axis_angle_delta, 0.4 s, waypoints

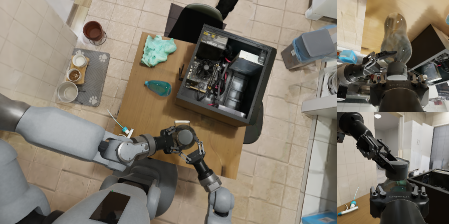R 338 -170 240, 72 68 -12, 68 -73 0, 72. L 334 -173 289, 32 -67 -67, 91 42 1, 60. Camera 325 -105 1015, 13 3 -99, 25 -97 0

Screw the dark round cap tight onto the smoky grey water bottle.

right position: -0.1 0.1 -0.6; rotation: -0.05 0.01 1.00 17.6; gripper: 5.4
left position: 0.2 0.2 -0.4; rotation: 0.04 0.03 -1.00 16.7; gripper: 4.0
